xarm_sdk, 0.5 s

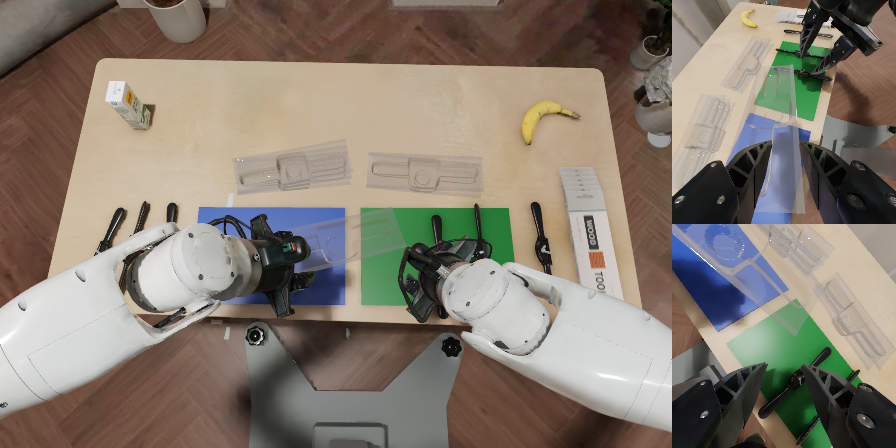R 447 -98 121, 37 22 -90, 80 -57 18, 42. L 428 102 186, 23 -45 -86, -93 -36 -6, 31. Camera 293 32 854, 29 3 -96, 7 -100 -1
right.set_servo_cartesian([447.1, -98.0, 120.8, 168.7, -22.9, 58.9])
right.set_gripper_position(446)
left.set_servo_cartesian([428.5, 101.9, 186.0, -175.9, -30.4, -70.8])
left.set_gripper_position(337)

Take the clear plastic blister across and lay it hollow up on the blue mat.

right.set_servo_cartesian([459.8, -133.6, 88.5, 173.4, -22.7, 36.5])
right.set_gripper_position(453)
left.set_servo_cartesian([409.7, 82.4, 164.4, -174.5, -35.5, -52.0])
left.set_gripper_position(312)
